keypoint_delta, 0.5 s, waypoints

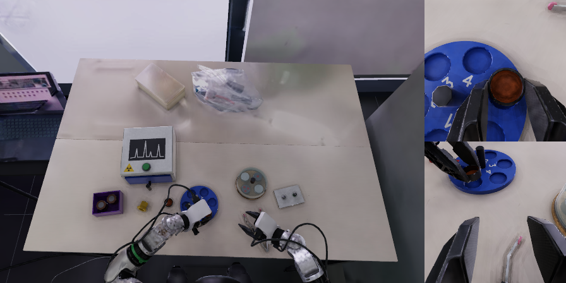R 109 923 168, -76 42 50, 56 2 83, 42. L -13 952 193, 64 67 38, 51 -1 -86, 29. Camera 985, 0 90 43, 100 0 0

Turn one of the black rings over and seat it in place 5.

R500500499497500497502500504 L496512499486499524516498474
